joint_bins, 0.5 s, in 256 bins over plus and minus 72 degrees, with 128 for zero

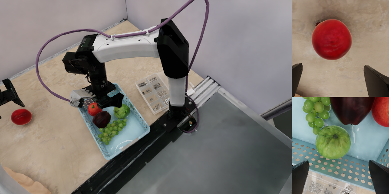R joints 40 100 85 -75 -20 -57, 210 -88 128, -24 27 -93, 97 14 -20, 87. L joints -7 132 130 -74 -1 0, 463 248 117, 22 -1 -98, -12 -99 -2, 88. Camera -105 -5 689, 36 -32 -88, -66 -75 0

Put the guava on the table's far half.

128 128 127 128 128 128 254 128 128 128 128 128 128 252
